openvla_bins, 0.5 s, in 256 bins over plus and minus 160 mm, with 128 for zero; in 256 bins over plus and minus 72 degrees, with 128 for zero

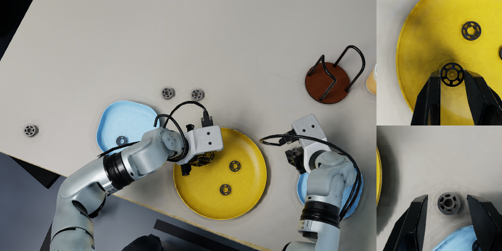R 235 52 1011, -22 -19 96, 91 -40 13, 39. L 40 63 1006, 57 18 80, 15 94 -31, 23. Camera 1017, 0 -29 -96

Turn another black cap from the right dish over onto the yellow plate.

128 132 139 128 128 128 126 131 131 141 128 128 128 51
